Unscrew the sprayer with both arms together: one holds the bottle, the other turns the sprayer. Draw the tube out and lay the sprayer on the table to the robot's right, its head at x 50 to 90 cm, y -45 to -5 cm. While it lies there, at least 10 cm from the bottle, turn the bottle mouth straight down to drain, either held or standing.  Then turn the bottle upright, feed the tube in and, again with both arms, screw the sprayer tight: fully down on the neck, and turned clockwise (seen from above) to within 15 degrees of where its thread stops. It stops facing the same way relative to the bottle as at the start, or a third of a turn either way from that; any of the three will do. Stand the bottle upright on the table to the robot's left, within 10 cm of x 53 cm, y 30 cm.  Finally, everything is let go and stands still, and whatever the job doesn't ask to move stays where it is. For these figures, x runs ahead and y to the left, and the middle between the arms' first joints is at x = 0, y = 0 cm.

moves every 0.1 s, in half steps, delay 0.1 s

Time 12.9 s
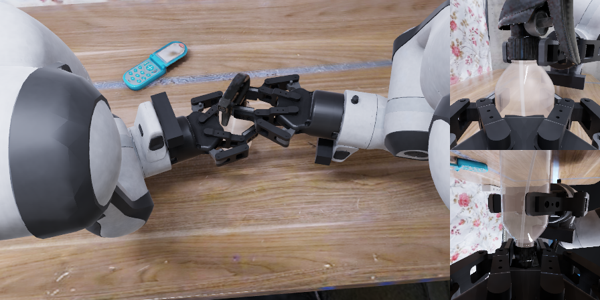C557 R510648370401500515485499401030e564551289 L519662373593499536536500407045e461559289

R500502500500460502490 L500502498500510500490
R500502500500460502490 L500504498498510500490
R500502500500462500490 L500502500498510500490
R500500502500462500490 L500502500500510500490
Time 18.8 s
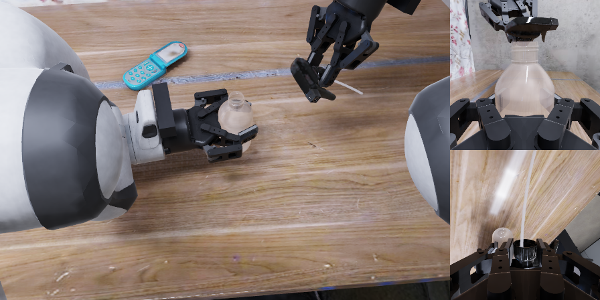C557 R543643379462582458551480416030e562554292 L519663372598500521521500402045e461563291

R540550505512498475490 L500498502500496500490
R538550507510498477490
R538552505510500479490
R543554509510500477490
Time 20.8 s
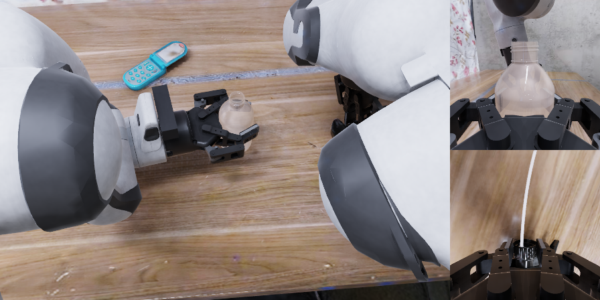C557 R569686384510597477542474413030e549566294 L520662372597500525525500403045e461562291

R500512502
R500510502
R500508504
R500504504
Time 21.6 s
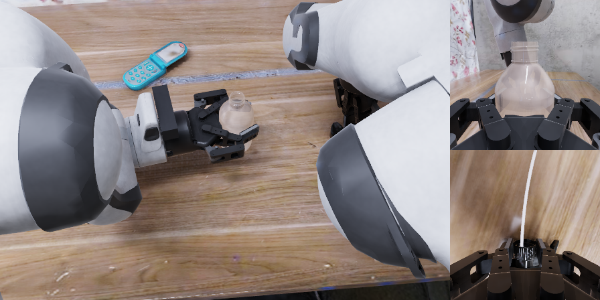C557 R569689384510597477542475413030e549567295 L520662372597500525525500403045e461562291

R500500502502500500513
R500498502502500500513
R500498498500500500508
R500494498 L500500500469498492490
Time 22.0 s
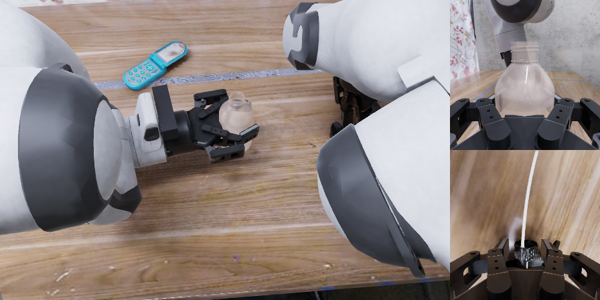C557 R569689384510597477542475413043e549567295 L520662372597500525525500403045e461562291

R498488500 L500500500437498483490
R498474504 L500498500419500478490
R498468506 L498498502419500478490
R500470506 L496500502437502483490
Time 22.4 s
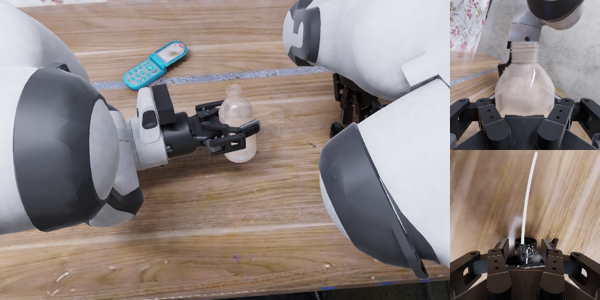C557 R569686385509597478542476413043e550566295 L520662372596499526523453415044e460562291

R500478504 L498500500453502488490
R500484502 L500498500463502489490
R500482504 L500498502469500492490
R500482502 L500500500471500492490
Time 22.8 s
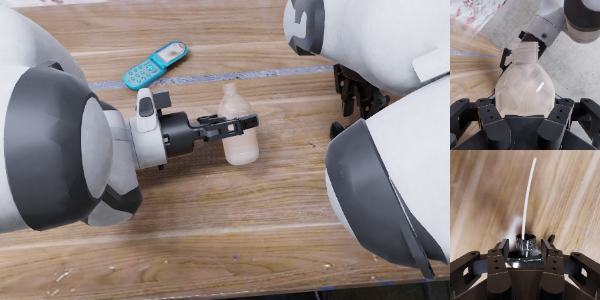C557 R568682386509597478542476413043e550564294 L520662372596500526517425437044e459562291

R500482502 L498500500471500492490
R500484502 L498498500471502492490
R500486502 L498498502476502494490
R502492500 L500500502443502486490
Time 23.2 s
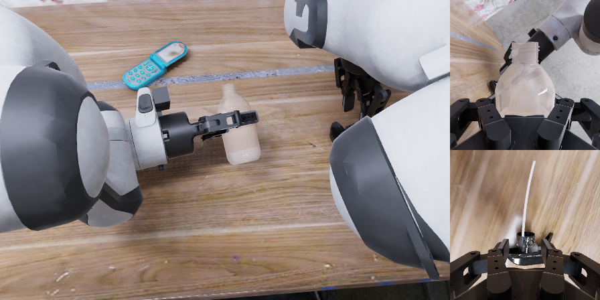C557 R568679386509597478542476413043e551563293 L520662372596500526513413453044e459562291

L500500500408500475490
L500500500400500472490
L498498502439500483490
L498500502439502483490
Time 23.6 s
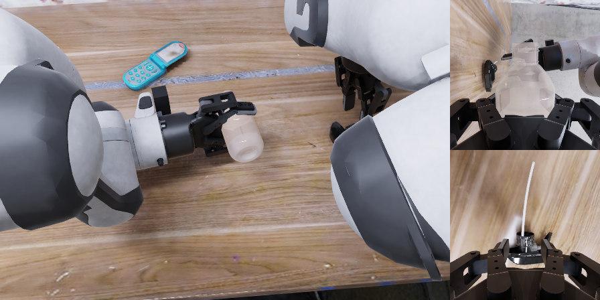C557 R568678386510597477542475413043e551563293 L520662372596500527497401511044e458562290

L498500500410502475490
L498500500402502475490
L498498502441502486490
L500498502437502483490
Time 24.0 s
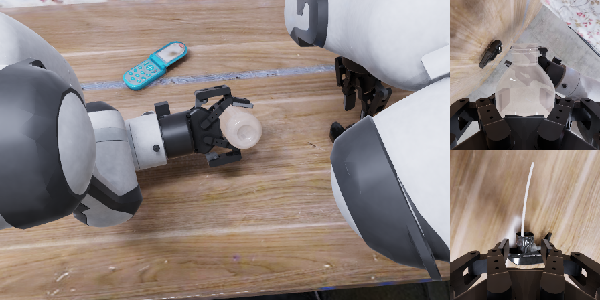C557 R568678386510597477542475413043e551563293 L520662372597500526483425563044e456562290

L500500502408500475490
L498500502400500474490
L498498502439500483490
L500498502437502483490
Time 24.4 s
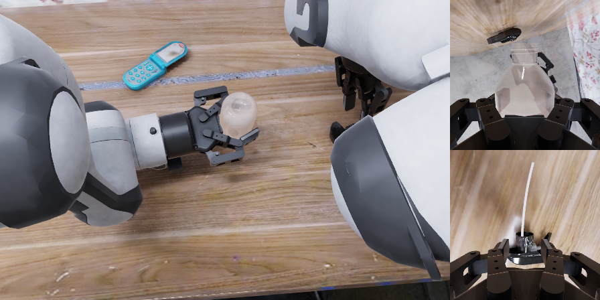C557 R568678386510597477542475413043e551563293 L520663372597501526475473593044e456562290

L500500500453500486490
L498500502486500497490
hold
hold
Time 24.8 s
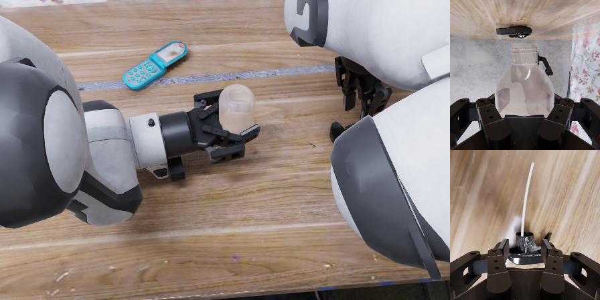C557 R568678386510597477542475413043e551563293 L520662373597501526474500597044e455562290

hold
hold
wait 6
L500500500531502508490
L502500500561502517490
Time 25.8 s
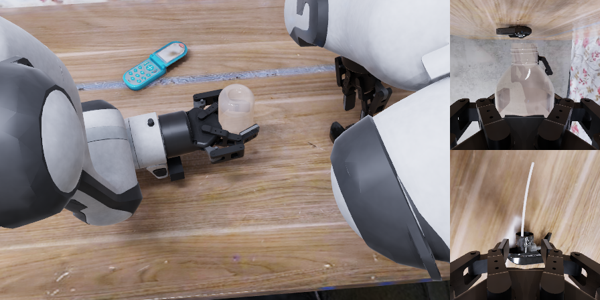C557 R568678386510597477542475413043e551563293 L519662373597501526474495597044e455562290

L500500500585500520490
L500502498600500526490
L500502498600500526490
L500502500561498515490
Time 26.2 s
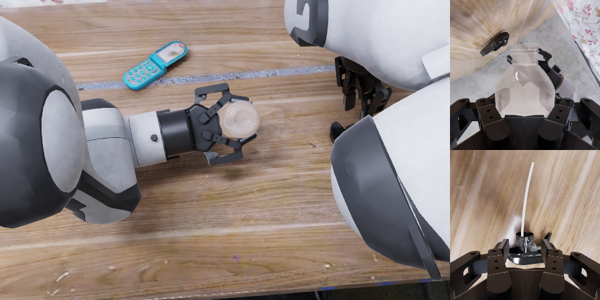C557 R568678386510597477542475413043e551563293 L519662373597501525480443579044e455562290

L502502500565498515490
R498510498 L502502500592500525490
R498520496498500500500 L502502500600500528490
R498518496 L500502500561500517490
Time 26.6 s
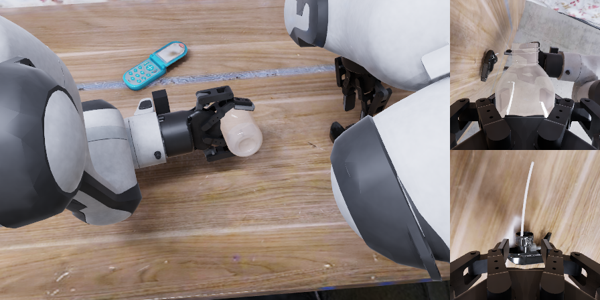C557 R568679386510597477542475413043e551563293 L519662372597500526494403524044e455562290

R500528498 L500500500563500517490
R502534496500500500500 L500500500593500523490
R504538494 L502500500600500526490
R502524498 L502502500561498515490
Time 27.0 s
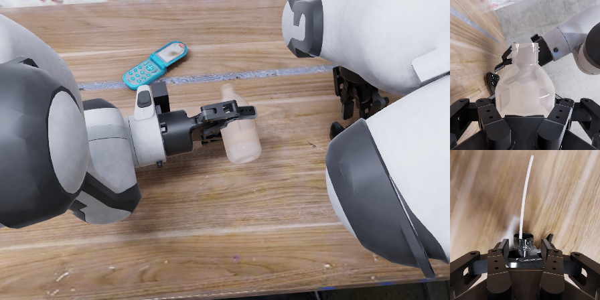C557 R569684384511596476542473413043e550565294 L520662372597500526509407465044e455562290

R498514502 L500502500563498517490
R500512500 L500502500592500525490
R502522498 L500502500600500526490
R502516500 L500502500561500515490
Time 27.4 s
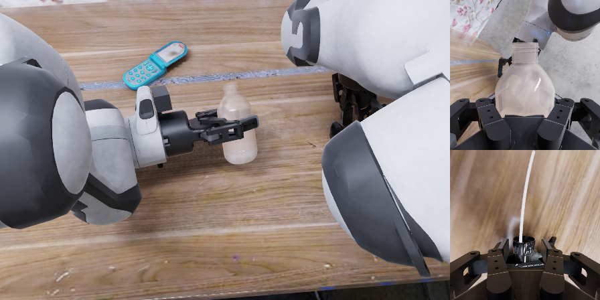C557 R569687384511596475542473413043e550566295 L520662372597500526521444420044e456562290

R498510502 L500502500563500517490
R498504502 L500500502592498525490
R498504502502498500460 L502500500559500516490
R500504502502498500460 L502502498516500503490
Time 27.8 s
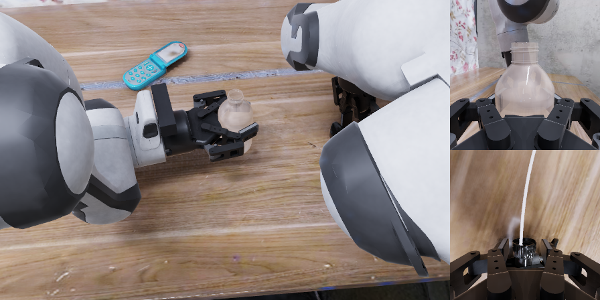C557 R569689383511596476542473413042e550567296 L519662372597500525525496403044e456562290

R500504500500500500460
R500502500500500502469
R500502500500500502470
R500502500500500500470
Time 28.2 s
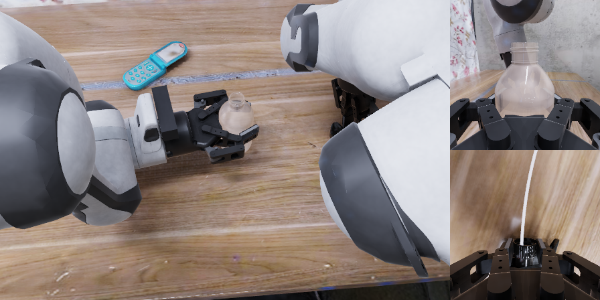C557 R569689383511596476542474413030e550567296 L520662372597499525525499403044e456562290

R500502500500500500470
hold
hold
hold
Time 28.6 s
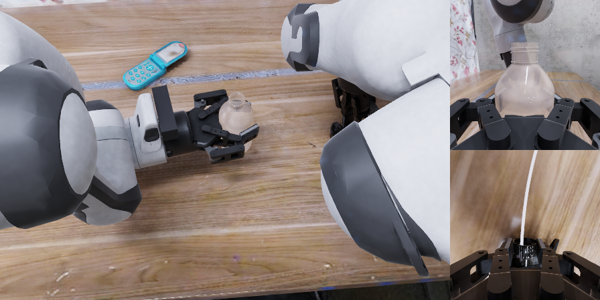C557 R569689383511596476542474413030e550566295 L520662372597499525525499403044e457562291

hold
R500476500
R500452500
R484428497497500508490
R471422490493502514490
R467430489491502517490
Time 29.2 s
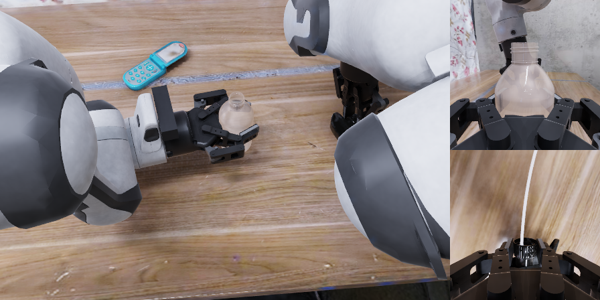C557 R567680383508597475543474414030e552562293 L520662372597499525525499403044e457562291

R482462495495500510490
R476462494493500514490
R463456489491500519490
R451436490488502525490
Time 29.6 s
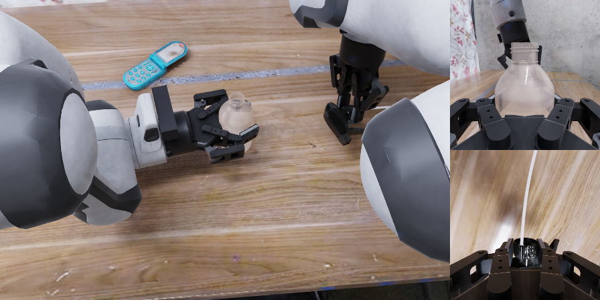C557 R561671382498595470546474415030e556558292 L520662372597499525525499403044e457562291

R458430495490502525490
R459440489488502525490
R459448491488502523490
R460442493488500523490
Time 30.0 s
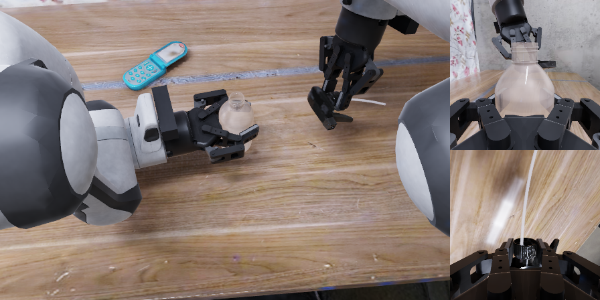C557 R552659380481591463549476416030e561555292 L520662372597499525525499403044e457562291

R458436493488500525490
R464442493490500523490
R464442493490502523490
R460442493488502525490
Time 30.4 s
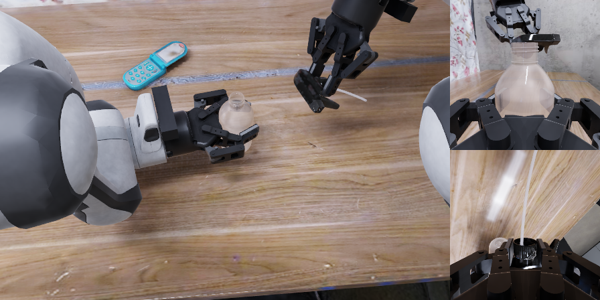C557 R545649379467584457552478418030e565554293 L520662372597499525525499403044e457562291

R466446493488500523490
R468444498488500523490
R462444495488502527490
R468452496490500521490
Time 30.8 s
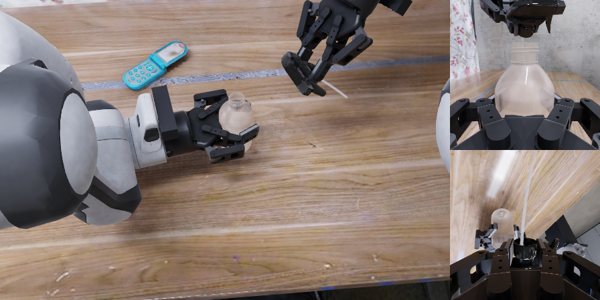C557 R537639378453574452555481419030e569555295 L520662372597499525525499403044e457562291

R472450498488500521490
R462442495486500527490
R472454498488502523490
R478454498490502521490
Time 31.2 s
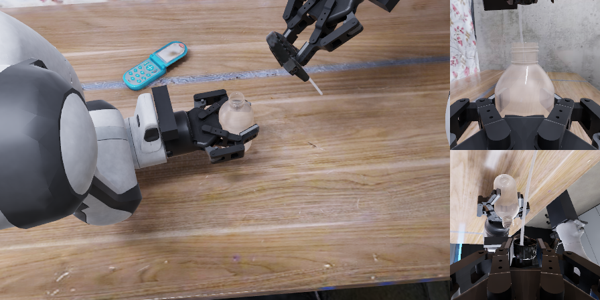C557 R529627377439558446558485420030e572557298 L520662372597499525525499403044e457562291

R464444495488500529490
R456432495483500535490
R464442499484500533490
R478464498490500521490
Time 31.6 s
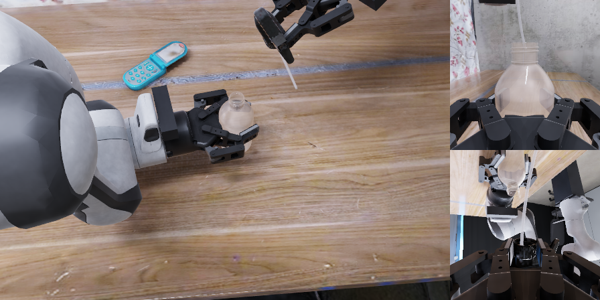C557 R523618376430542443559490420030e575559300 L520662372597499525525499403044e457562291

R478472498491500519490
R472470496490500523490
R476474496488500521490
R482492499491500517490
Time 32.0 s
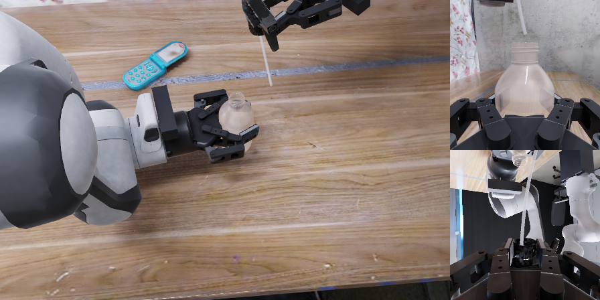C557 R517611376423522440560494420030e577563303 L520662372597499525525499403044e457562291

R480492499493500519490
R482496499493500518490
R486500497493500514490
R492494497497498510490
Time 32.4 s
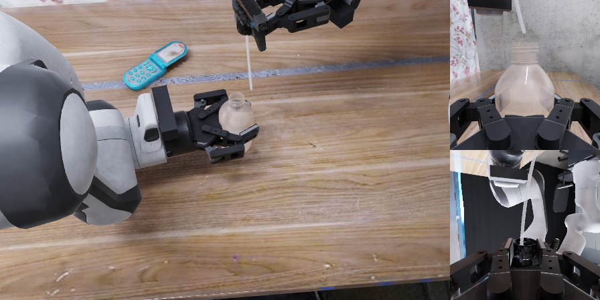C557 R513612376421510440560497420030e577566305 L520662372597499525525499403044e457562291

R492494497497500510490
R490498497495500512490
R488502497493500514490
R492500497497498508490
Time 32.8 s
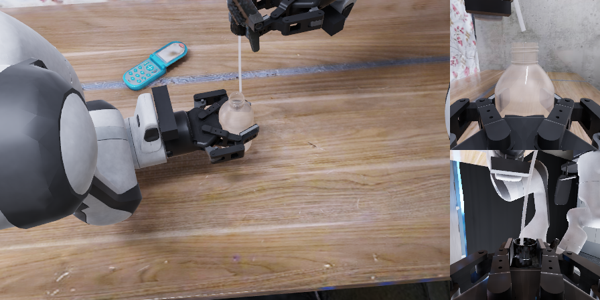C557 R511612376420502440560499420030e578568306 L520662372597499525525499403044e457562291

R498494500
R502488500
R504494496
R502498494
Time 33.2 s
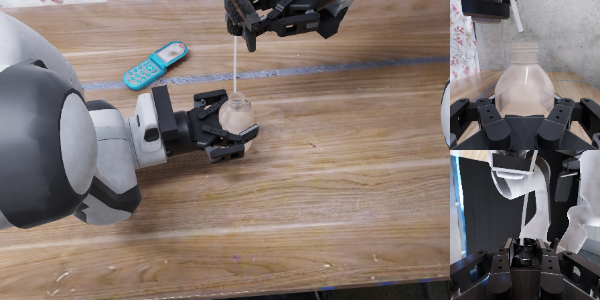C557 R510612376420500440560500420030e578569307 L520662372597499525525499403044e457562291

R502496496
R500496498
hold
hold
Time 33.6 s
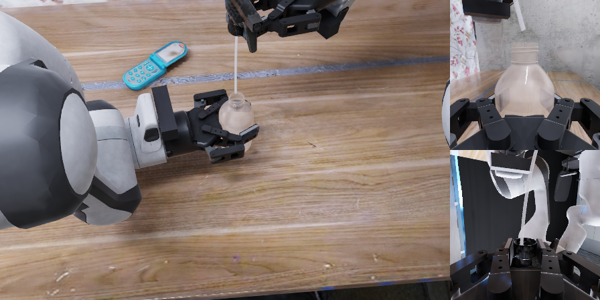C557 R510612375420500440560500420030e578569307 L520662372597499525525499403044e457562291

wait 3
R504514500
R506530498498500500490
R507556492
R503568486
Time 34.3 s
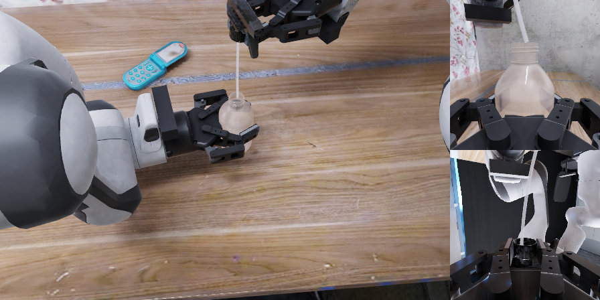C557 R511616375420499439561499420030e577570308 L520662372597499525525499403044e457562291

R501542490
R499540490
R499544492
R499546492
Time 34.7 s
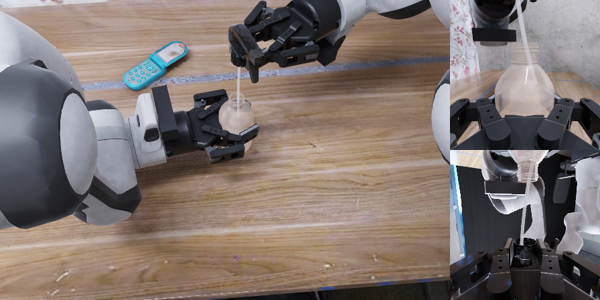C557 R511626372421499439561499421030e577573309 L520662372597499525525499403044e457562291

R496540494
R496528498
R496530498
R496530498
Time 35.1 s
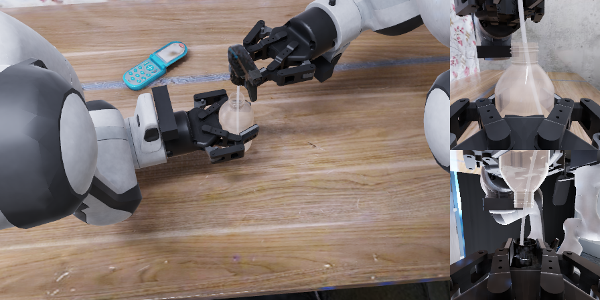C557 R511634371420499439561499421030e576575310 L520662372597499525525499403044e457562291

R498522500
R498514502
R498512502
R498516502
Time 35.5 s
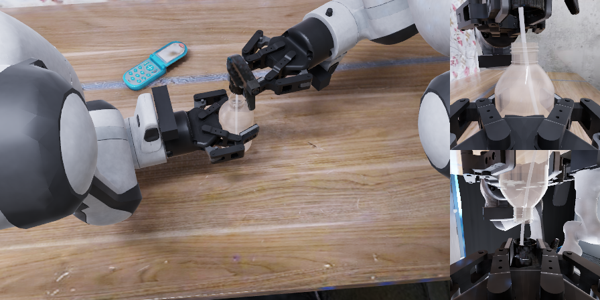C557 R511638371420499439561499420030e576577311 L520662372597499525525499403044e457562291

R498518502
R498516502
R500508502
hold
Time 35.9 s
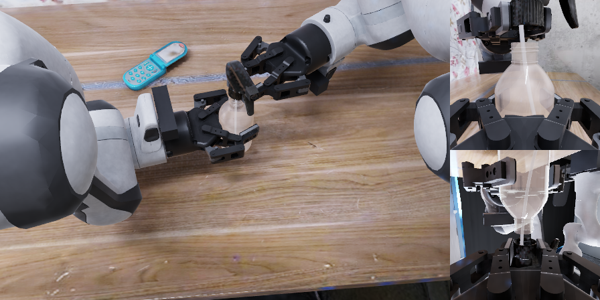C557 R510641370420499439561499420030e576579312 L520662372597499525525499403044e457562291

hold
hold
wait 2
R498504502
R496508500500504500490
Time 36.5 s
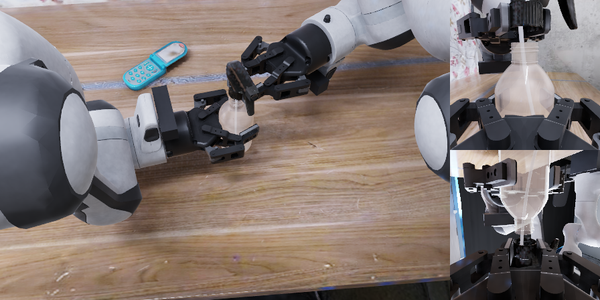C557 R511641371420499439561499420030e576579312 L520662372597499525525499403044e457562291

R496512500
R498512500
R498514500
R498520502
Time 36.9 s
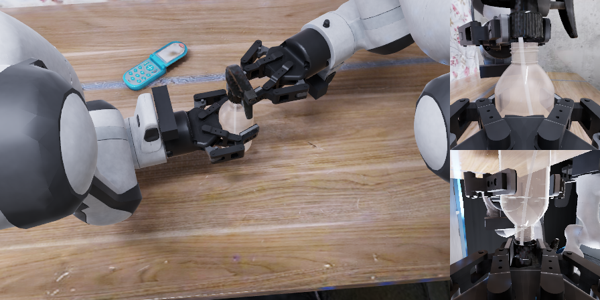C557 R510644371420499441559499420030e576580312 L520662372597499525525499403044e457562291

R500522500
R500520500
R500514500500516500490 L500500502500494500490
R500512500500532500490 L500500504500486502490
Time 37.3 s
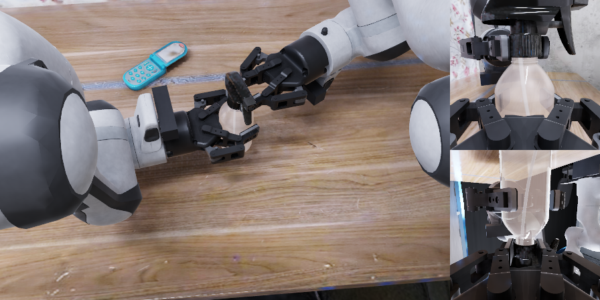C557 R510647371419499441559499419030e576582313 L520662372597499525525499403044e457562291

R500508496500542500490 L500498500500484500490
R501502492500540498490 L500494498500486500490
R498502498500540498490 L498494502500486500490
R498502498502540498490 L498496502500486500490
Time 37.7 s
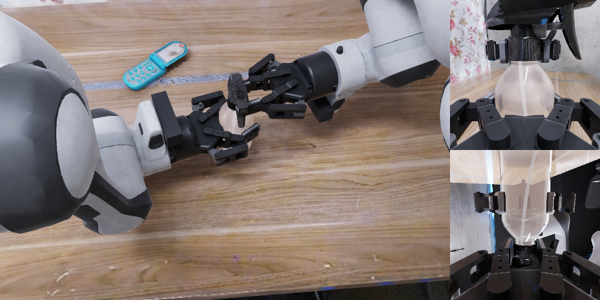C557 R510649371407499462538499407030e577569307 L519663373594500535535499406044e457560289

R500500496500540500490 L500496500500486500490
R498500496500540498490 L498496502500486500490
R498500496500540500490 L498496502500486500490
R498500496500540500490 L498496502500486500490
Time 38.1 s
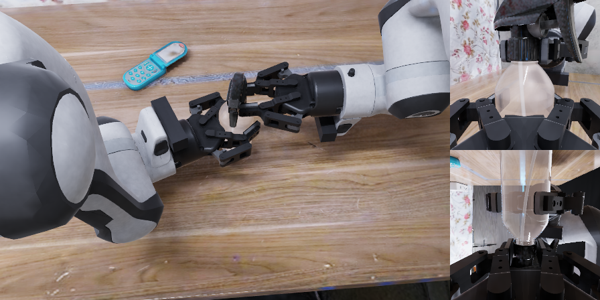C557 R510649371400500493507499400030e578557298 L519663374589500545545499411044e458558288

R498500498500540500490 L498498502500486500490
R498500496500540498490 L498498502500484500490
R498500496500540498490 L498496502502484500490
R498500496500540500490 L500498500500486500490
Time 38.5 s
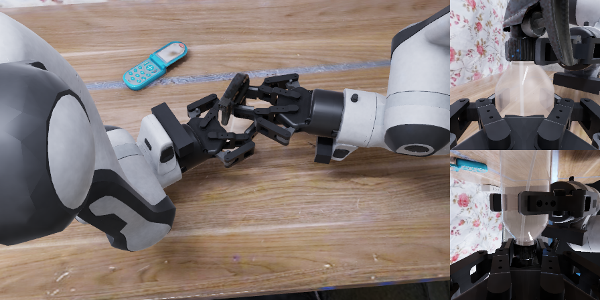C557 R510649371402500518482499402030e578549292 L518663375585500553553499415044e458556286

R498500498502540500490 L500498502500486500490
R498500498502540500490 L498498502500486502490
R498498498500524500490 L500496500500492500490
R498500498500508498490
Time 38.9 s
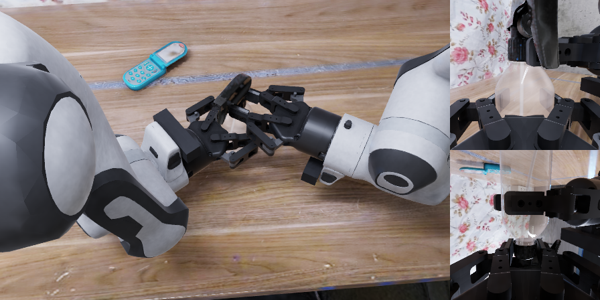C557 R510649370411499546454499411030e576544285 L518663375578500562562499422044e459555285

hold
hold
hold
hold
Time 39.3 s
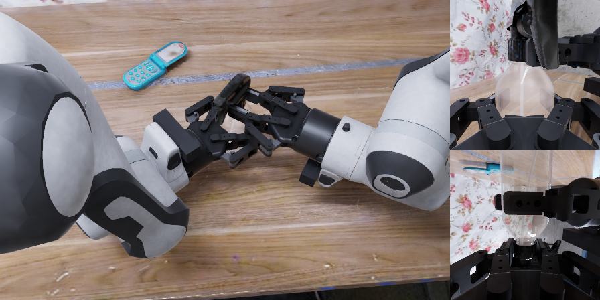C557 R510648370412500547453500412030e576543283 L518662376578500563563499422044e459555285

hold
R500500500
R502500500
R502500500500500500514
R502500498500500500514
R502500498500500500514
R504498498500500500508 L496502500
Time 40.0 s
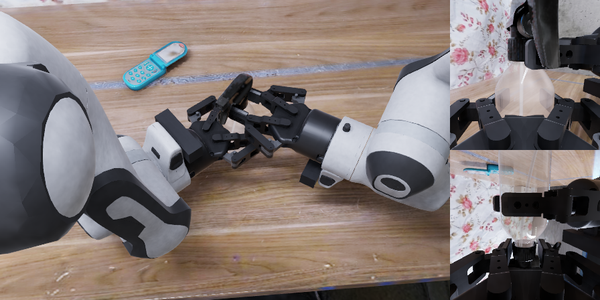C557 R511648370412500547453500412036e576543283 L519662375578499562562499422044e459555285

R521496492 L492504501
R535496483 L496502500
R558496470 L476502494
R569494465 L455502489
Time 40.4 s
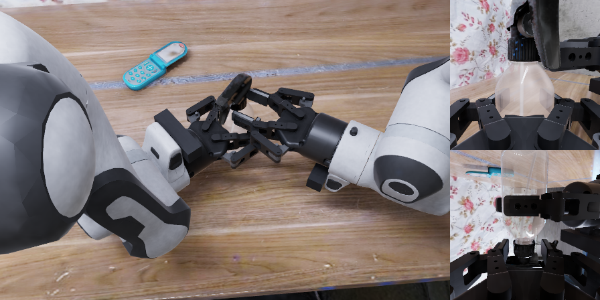C557 R515649368412501548452499412044e577542282 L518663375578500563563499422044e459554285

R544494475 L461500491
R527492484 L457500489
R519496487 L453502486
R529498484 L433504483
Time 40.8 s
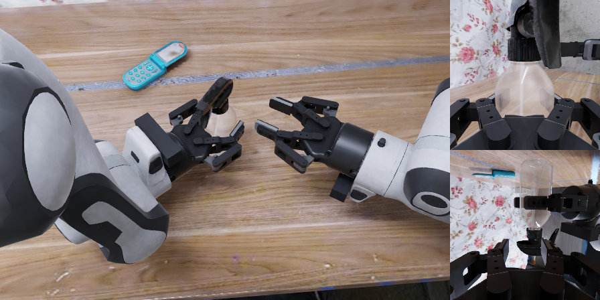C557 R523649364412501548452499412044e581540280 L509663374578500563563499422044e456554284

R525494488 L427502483
R508492495 L435502483
R498494498 L441502486
L437502483
